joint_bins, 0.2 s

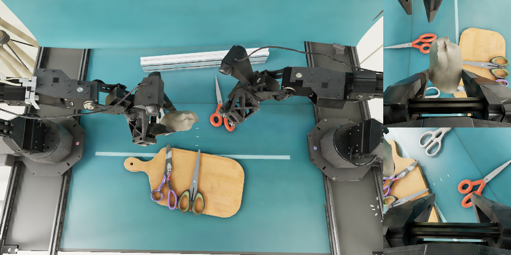R joints -13 -11 29 4 39 19, 87 -81 186, 10 52 -85, 83 -51 -21, 59. L joints 6 -16 34 -10 28 13, 27 60 220, -1 -71 -70, -100 0 2, 52. Camera -168 2 806, 29 1 -96, 2 -100 -1

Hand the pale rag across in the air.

136 118 133 126 118 112 236 128 131 125 128 128 128 45
